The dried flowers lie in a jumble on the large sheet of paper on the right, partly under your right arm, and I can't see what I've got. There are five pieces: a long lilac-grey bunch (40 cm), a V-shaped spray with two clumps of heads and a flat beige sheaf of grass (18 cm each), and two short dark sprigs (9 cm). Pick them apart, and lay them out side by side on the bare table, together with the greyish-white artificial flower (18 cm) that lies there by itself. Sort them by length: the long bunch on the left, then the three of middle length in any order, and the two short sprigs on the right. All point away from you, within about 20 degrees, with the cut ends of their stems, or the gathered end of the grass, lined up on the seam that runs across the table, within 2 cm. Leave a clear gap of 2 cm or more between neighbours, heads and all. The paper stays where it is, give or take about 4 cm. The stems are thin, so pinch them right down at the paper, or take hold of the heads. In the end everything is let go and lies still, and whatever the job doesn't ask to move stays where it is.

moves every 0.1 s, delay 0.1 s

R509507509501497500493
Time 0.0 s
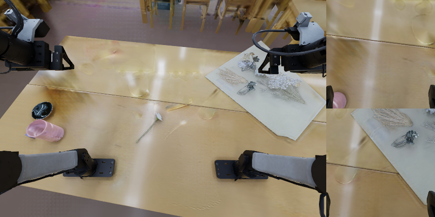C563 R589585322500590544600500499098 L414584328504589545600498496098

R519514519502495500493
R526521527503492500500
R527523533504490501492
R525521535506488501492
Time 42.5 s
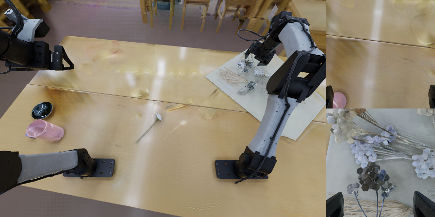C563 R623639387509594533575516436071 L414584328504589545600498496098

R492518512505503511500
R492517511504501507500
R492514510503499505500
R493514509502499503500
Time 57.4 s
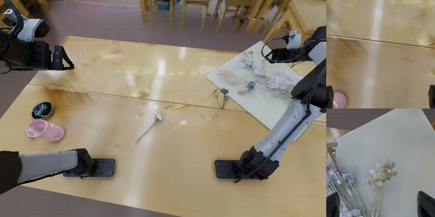C563 R651634392498569572600499504079 L414584328504589545600498496098

R506503502501496503500
R507503502501496503500
R505503500501496503500
R503503499501497503500
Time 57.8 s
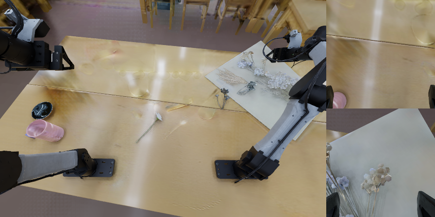C563 R653634393497569572600499505079 L414584328504589545600498496098

R500502498501497503500
R500501498501497503500
R500501499501497503500
R500501498501497503500
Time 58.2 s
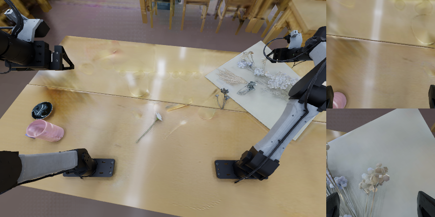C563 R653634393496569572600500506079 L414584328504589545600498496098

R500501498501498502500
hold
hold
hold
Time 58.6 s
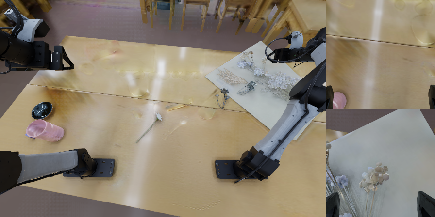C563 R654634393494568573600501508079 L414584328504589545600498496098

hold
hold
hold
R498512507502497501500
R497522514504493501500
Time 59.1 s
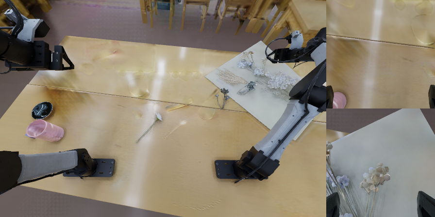C563 R653634393493568573600501508079 L414584328504589545600498496098

R497522514504494501500
R498522516504495500500
R498512516504497499500
R500502517506497497500
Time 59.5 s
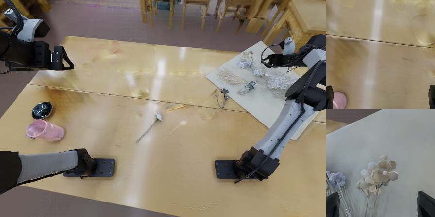C563 R653645395487567573599505513079 L414584328504589545600498496098

R501500517505498497500
R499501516504499497500
R497501515504499498500
R495502513503499498500
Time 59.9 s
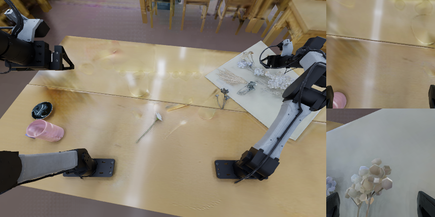C563 R654647397488566574599504513079 L414584328504589545600498496098

R496500512503499498500
R497501512
R498501512
R497501513
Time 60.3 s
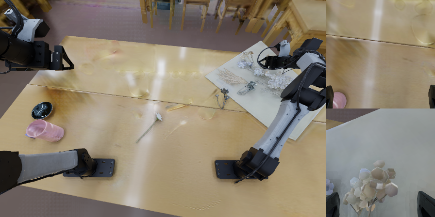C563 R653650399487566574599503514079 L414584328504589545600498496098

R497500512
R497497510
R498495509
R499494508
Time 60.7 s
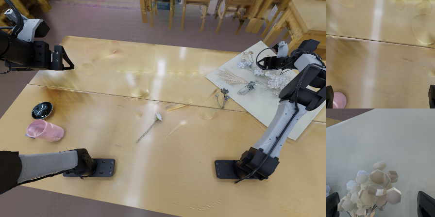C563 R653651400487566574599503515079 L414584328504589545600498496098

R498494508
R499494508
R498495507
R499497505
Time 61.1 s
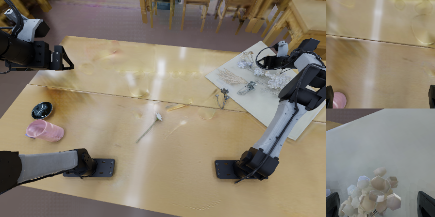C563 R652650401487564575599502515079 L414584328504589545600498496098

hold
hold
R503501499
R502501499
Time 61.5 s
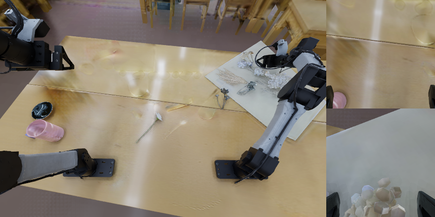C563 R652650402488564576599501515079 L414584328504589545600498496098

R502501499
hold
hold
hold
R501500499500500501460
